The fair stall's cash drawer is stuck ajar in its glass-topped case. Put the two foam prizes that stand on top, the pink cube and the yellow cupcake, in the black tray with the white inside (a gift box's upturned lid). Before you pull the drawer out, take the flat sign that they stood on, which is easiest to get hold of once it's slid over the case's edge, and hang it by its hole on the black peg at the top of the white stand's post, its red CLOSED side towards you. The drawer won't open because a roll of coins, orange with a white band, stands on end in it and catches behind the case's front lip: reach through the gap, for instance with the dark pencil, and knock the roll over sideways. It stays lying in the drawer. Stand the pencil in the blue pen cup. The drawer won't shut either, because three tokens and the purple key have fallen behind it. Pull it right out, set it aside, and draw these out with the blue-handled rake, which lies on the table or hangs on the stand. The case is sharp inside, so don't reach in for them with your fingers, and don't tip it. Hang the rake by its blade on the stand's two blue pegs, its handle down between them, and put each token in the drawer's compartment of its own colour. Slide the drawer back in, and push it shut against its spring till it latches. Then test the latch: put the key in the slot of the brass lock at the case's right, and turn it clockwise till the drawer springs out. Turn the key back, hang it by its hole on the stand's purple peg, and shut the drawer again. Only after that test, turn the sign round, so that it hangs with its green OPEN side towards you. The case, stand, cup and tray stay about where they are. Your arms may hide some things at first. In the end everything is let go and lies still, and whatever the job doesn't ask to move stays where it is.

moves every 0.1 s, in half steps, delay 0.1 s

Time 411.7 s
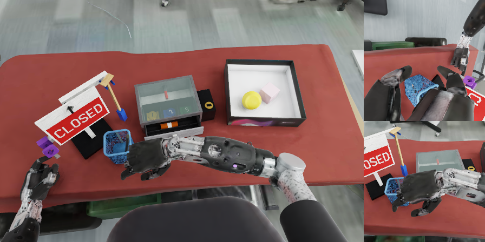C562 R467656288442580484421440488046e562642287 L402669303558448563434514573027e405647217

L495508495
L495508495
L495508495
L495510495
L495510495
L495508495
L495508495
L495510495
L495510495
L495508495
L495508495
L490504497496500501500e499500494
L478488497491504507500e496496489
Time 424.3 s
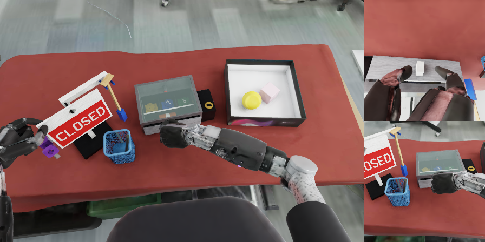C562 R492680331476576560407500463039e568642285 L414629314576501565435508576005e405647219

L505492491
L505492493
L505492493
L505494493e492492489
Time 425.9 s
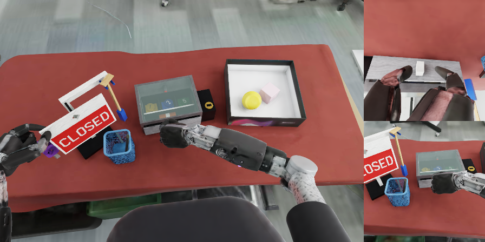C562 R492680331476576560407500463039e568642285 L418627309576501565435508575005e403645213

L503496496
L500496498
L500496500
L500494500
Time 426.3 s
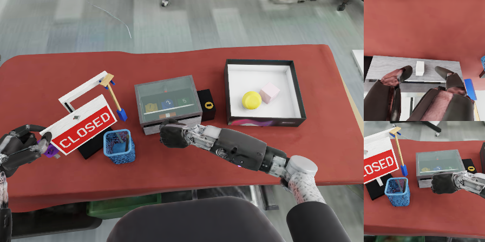C562 R492680331476576560407500463039e569642285 L418627309576501565435508576005e403645213

L500494500
L500496500
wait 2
R501494496495500505500e505502497
R498480484480500523500e516508488
R500454476464502547500e532516477
R506422475457502566500e544520466
R521392479457502580500e553520460
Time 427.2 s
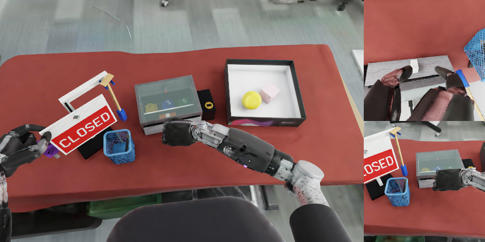C562 R491673327457578545411470466039e573644282 L418627309576501565435508576005e403645213

R541368486465502586500e556518454
R559360495475504583500e552516451
R569366498485504573500e543512456
R565392498491502555500e534506465
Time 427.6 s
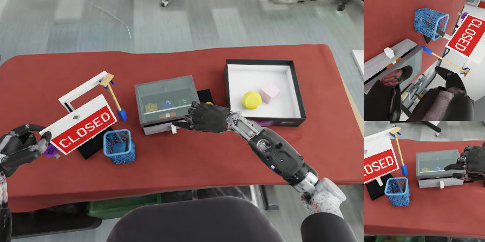C562 R500646323417547529447418481039e583647273 L418627309576501565435508576005e403645213

R543434496497502534500e521502479
R518476499500502512500e509500491
R504494501
R502496502
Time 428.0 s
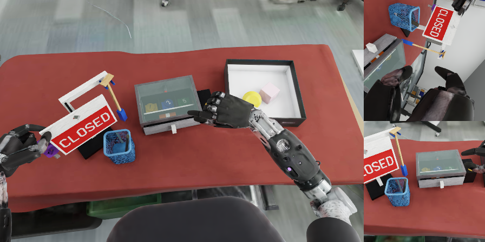C562 R507634323409530528464408483039e587648268 L418627309576501565435508576005e403645213

R502496502
R502498502
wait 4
L506500501503500496499e504504501
L524502502508502485499e512512500
L548506503512504472499e522524499
L566510504515502456499e535532497
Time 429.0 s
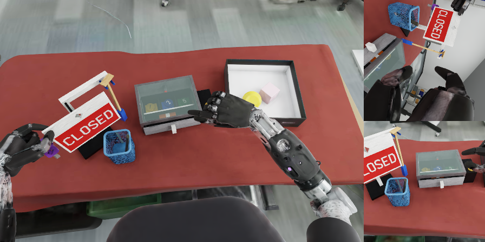C562 R507634323409530529465408483039e588648268 L422626309576492565436509576005e405647213

L576508504517498440499e545540497
L579506502513492427499e555544496
L575506501505488416499e565546496
L571514501494486406499e571544497
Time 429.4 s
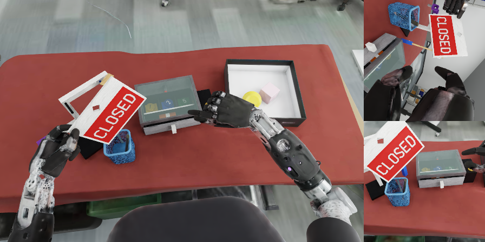C562 R507634323409530529465408483039e588648268 L436627311559451565441530575005e415655212

L567524500483484400499e576540495
L569536498471486400499e578534496
L576546495460492405499e576528495
L582550490455498412499e571522497
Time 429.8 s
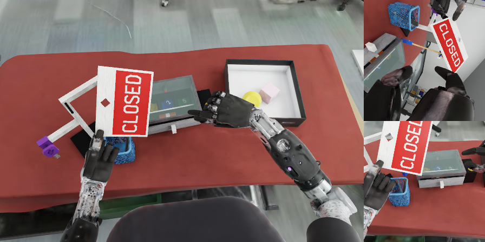C562 R507634323409530529465408483039e588648268 L450633311506439579472575560005e429662212

L587548487455504424499e565516498
L583540484459508439499e555512498
L567528484466508456499e541506498
L542514488482506475499e525504498
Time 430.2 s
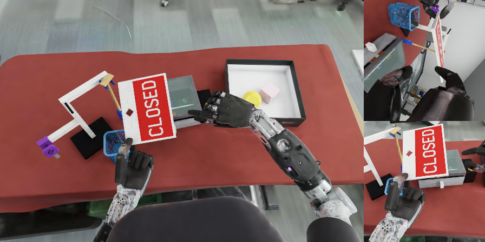C562 R507634323409530529465408483039e588648268 L466642308484470594517593532005e441665212

L517504493494502489499e510502498
L505502497
hold
hold
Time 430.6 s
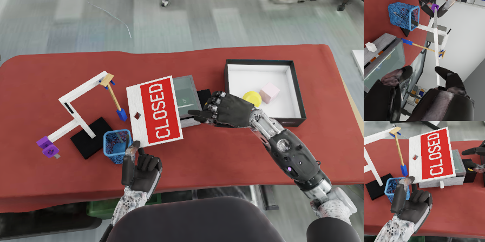C562 R507634323409530529465408483039e588648268 L470643307484477596525593527005e444666212

hold
L504516499493500493499e498500498
L511546496478500483499e494500497
L511554496474500482499e494498497
L507530497487500492499e496500497
L502508498
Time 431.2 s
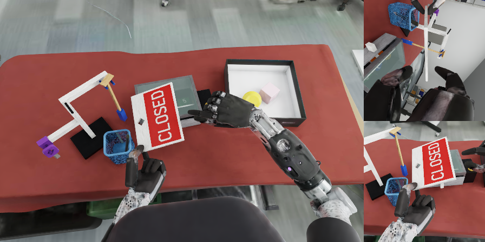C562 R507634323409530529465408483039e587648269 L472650307482491598535592515005e443666212

hold
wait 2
R474508512500500502500e478506513
R424524531501498506500e434514536
R407528526501496504500e423514541
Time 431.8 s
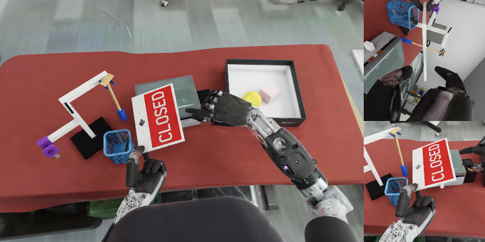C562 R503635326409528529466408483039e585649270 L472651307482491598535592515005e443666212

R448514510e458506520
R488502500
hold
hold
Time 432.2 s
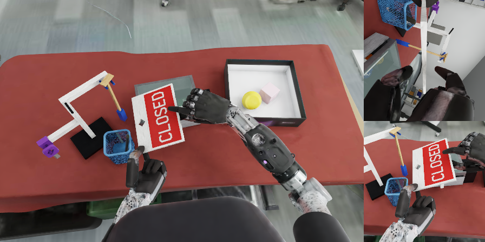C562 R494638328408527528467407482039e576650274 L472651307482491598535593515005e443666211

hold
R498500498498498500464
R498500500498500500464
R498500500500500500495
hold
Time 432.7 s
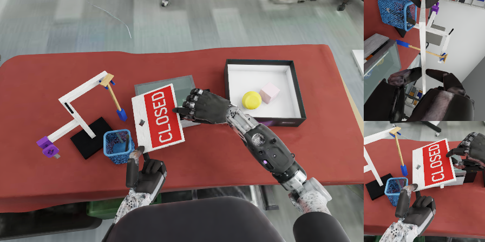C562 R494638328408527528467407482004e576650274 L472651307481491598535593515005e443666211

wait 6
L500500500500500500531
L500500500500500500531
L500500500500500500517
L500500500500500500506
